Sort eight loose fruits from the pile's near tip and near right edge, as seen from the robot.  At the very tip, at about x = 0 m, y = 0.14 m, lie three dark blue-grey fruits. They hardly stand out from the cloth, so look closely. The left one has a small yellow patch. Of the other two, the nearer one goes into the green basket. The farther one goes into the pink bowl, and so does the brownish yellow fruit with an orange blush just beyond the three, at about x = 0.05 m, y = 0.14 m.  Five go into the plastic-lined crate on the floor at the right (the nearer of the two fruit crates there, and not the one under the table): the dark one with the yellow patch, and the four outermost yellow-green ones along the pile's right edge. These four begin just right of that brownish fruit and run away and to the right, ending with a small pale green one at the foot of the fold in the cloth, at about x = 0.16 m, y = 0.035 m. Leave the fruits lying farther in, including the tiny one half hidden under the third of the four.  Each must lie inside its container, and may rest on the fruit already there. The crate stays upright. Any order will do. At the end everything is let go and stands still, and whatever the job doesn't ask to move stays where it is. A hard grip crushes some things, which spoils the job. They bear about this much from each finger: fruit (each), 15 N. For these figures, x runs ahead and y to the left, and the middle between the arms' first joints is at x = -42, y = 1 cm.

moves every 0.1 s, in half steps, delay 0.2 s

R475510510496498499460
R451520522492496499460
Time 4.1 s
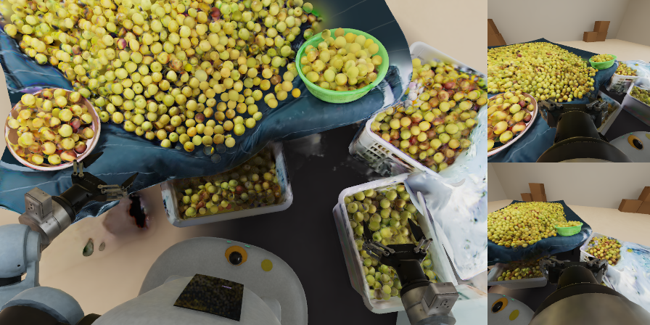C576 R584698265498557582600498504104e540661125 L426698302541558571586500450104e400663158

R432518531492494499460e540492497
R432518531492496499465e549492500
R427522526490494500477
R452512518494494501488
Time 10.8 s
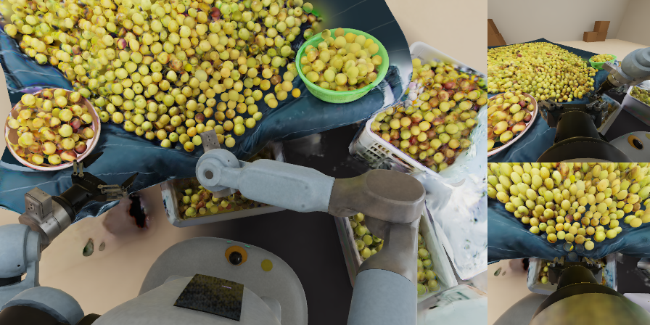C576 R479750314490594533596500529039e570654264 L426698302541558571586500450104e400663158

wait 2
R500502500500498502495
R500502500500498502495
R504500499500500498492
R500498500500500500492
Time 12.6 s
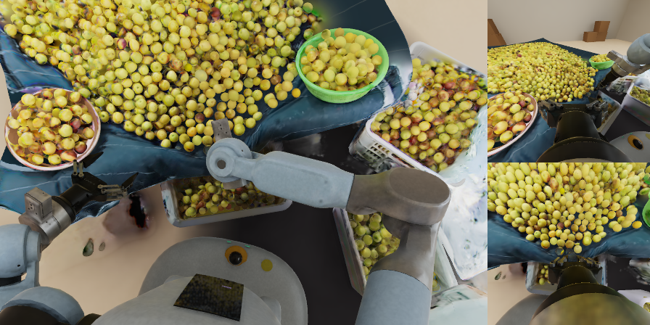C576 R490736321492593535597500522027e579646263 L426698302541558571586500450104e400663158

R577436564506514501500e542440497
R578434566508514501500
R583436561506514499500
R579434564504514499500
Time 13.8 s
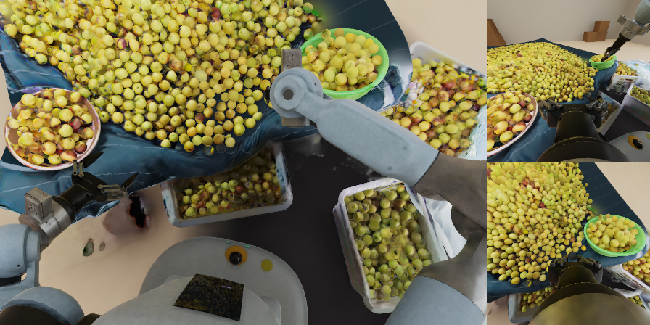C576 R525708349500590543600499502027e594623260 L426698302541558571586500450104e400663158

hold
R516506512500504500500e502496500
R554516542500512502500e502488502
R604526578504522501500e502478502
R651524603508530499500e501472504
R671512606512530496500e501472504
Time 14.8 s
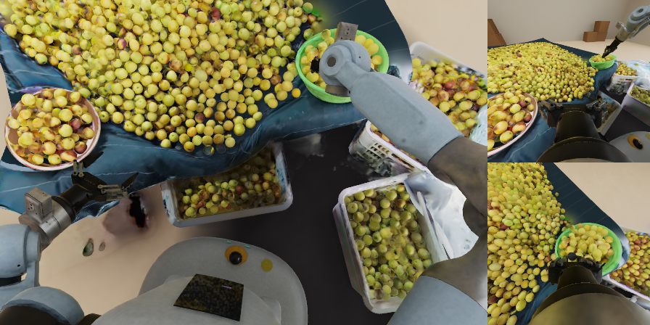C576 R561713373510587548598501479027e594617261 L426698302541558571586500450104e400663158

R496500503
hold
hold
hold
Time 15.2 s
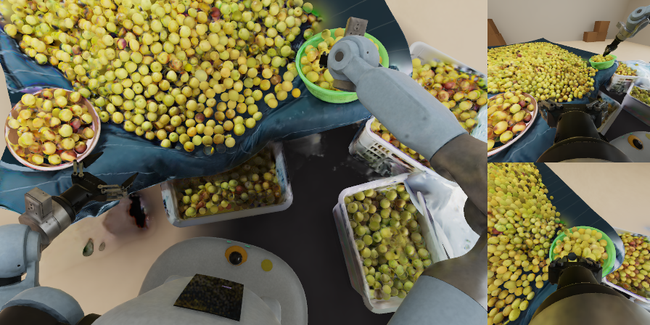C576 R564713375511587549597500477027e594617262 L426698302541558571586500450104e400663158

R504514512
R505526519
R507532517
R507526515
R506518511e484494513
R506516509e486490512
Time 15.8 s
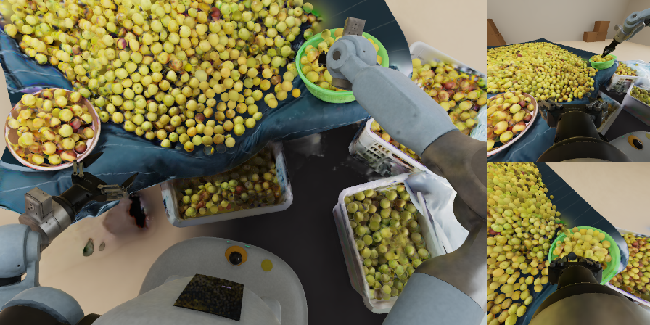C576 R565717378511586549597500477027e591619264 L426698302541558571586500450104e400663158

R508508511
R506508509
R503510508
R501512506
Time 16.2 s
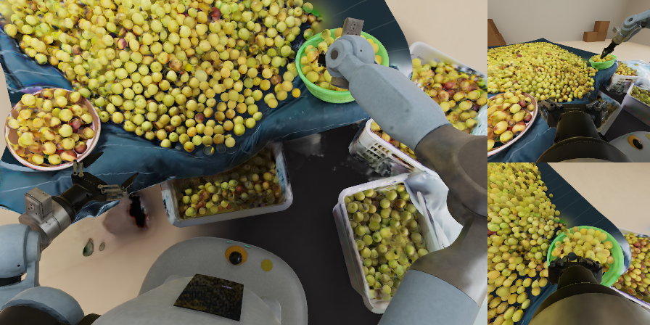C576 R565720380511587549597500477027e588618266 L426698302541558571586500450104e400663158

R503510506
R503506504e491490508
R502504500e495488505
hold
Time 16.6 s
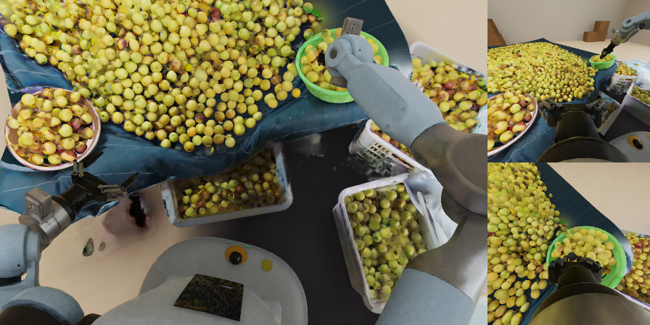C576 R566722381511587549597500477027e587619267 L426698302541558571586500450104e400663158

hold
hold
hold
R500498500500500500517
R500498500500500500517
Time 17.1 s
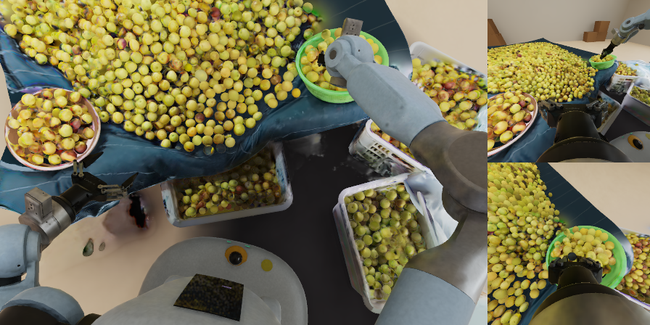C576 R566722381511587549597500477027e586618267 L426698302541558571586500450104e400663158

R494476487500500500512
R490454473500500500508
R464434463500490500505
R435424460500478500500e525432480
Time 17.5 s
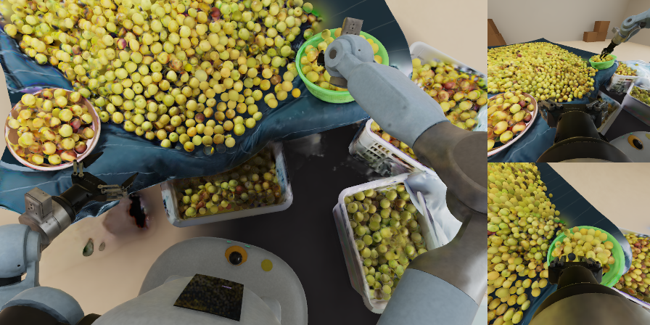C576 R566719380512587549597500477040e588615266 L426698302541558571586500450104e400663158

R431434463498476502500e516434485
R448444468498482500500
R474472478498492500500
R486492490
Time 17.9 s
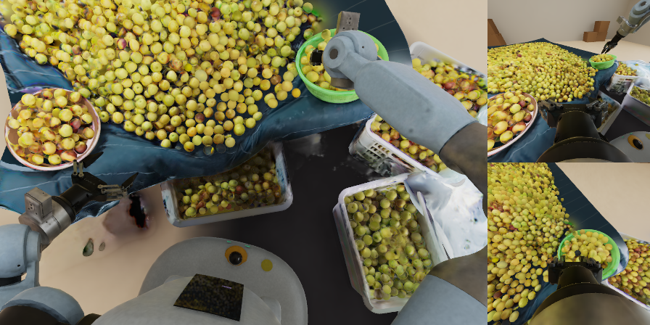C576 R556705373506587550599500488043e593605263 L426698302541558571586500450104e400663158

R497502496
R498502498
R497502496
hold
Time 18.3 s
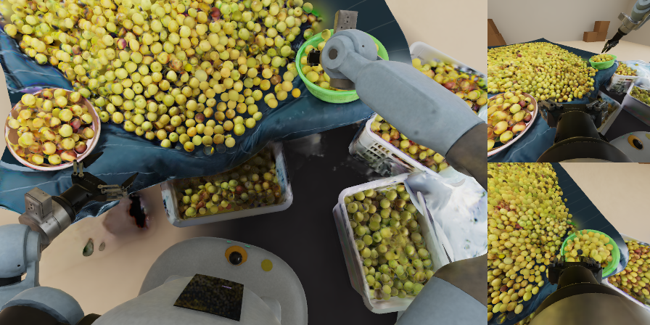C576 R553702371505587549600500490043e593603263 L426698302541558571586500450104e400663158

hold
R477514494500492498500e495504505
R419544477499472494500e481514517
R341584443497446492500e463526532
R278614397493426493500e446538543
R252624350489416496500e436544545
R255616315488414500500e434546541
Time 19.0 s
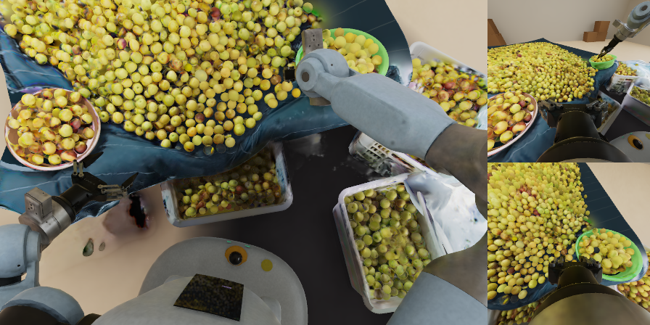C576 R525717361493587548597494525043e587607267 L426698302541558571586500450104e400663158

R285598302488418502500e439544534
R339570320488434504500e449538525
R405540380492460503500e470522513
R464514451498484502500e489508506
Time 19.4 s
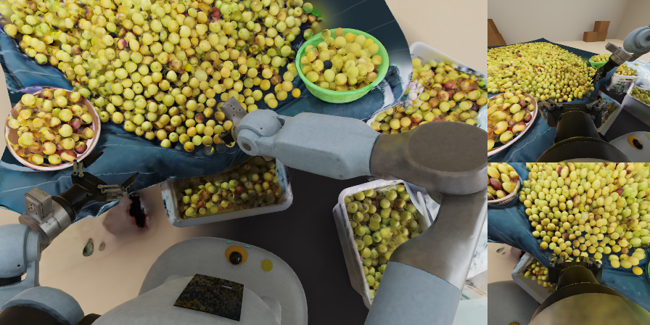C576 R481737324469590529567499574043e576615274 L426698302541558571586500450104e400663158

R492502491
hold
hold
hold
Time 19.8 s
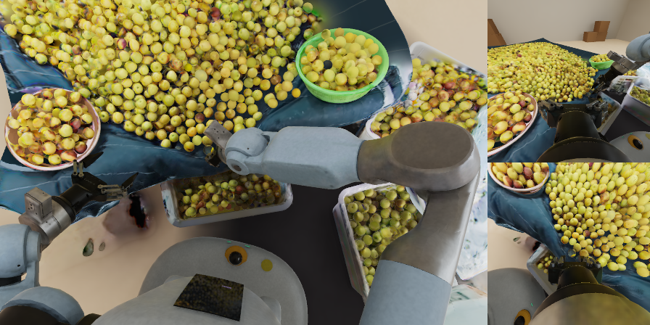C576 R477739317466590526562500579043e572617276 L426698302541558571586500450104e400663158

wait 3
R495516505
R489530510
R489534510
R493528509
R495522509
R495518507498502498500
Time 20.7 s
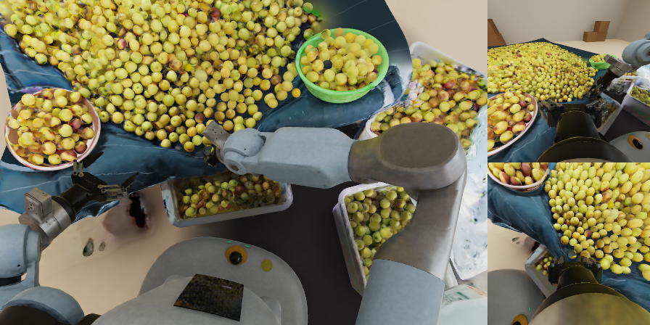C576 R475743319466590526561500579043e570620276 L426698302541558571586500450104e400663158

R495516505
R496514503
R496514503
R497514505
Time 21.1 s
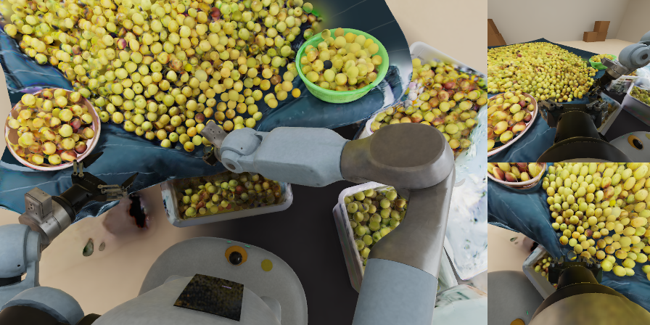C576 R474747320467591526562500579043e567623277 L426698302541558571586500450104e400663158

R497512505
R498506502
Re504512497
Re506510497
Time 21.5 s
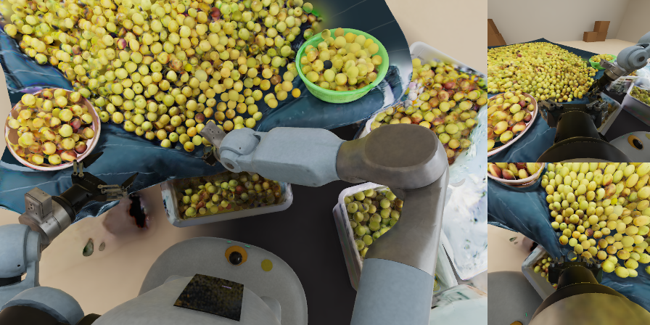C576 R473749320467591526562501579043e567624277 L426698302541558571586500450104e400663158

hold
hold
hold
R500502502500500500495
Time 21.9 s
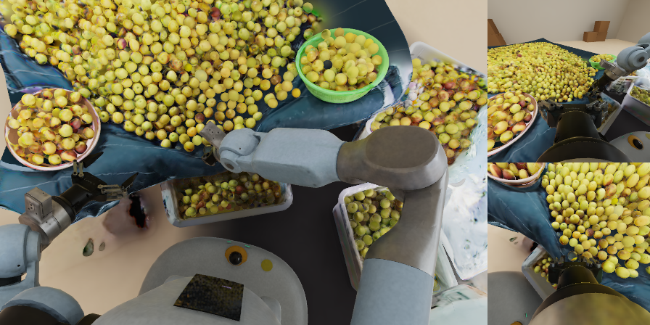C576 R473749320466591526562501579043e567625277 L426698302541558571586500450104e400663158

R500502500500500500495
R500500500500500500492
R500500500500500500492
R500500500500500500492
R500500500500500500492
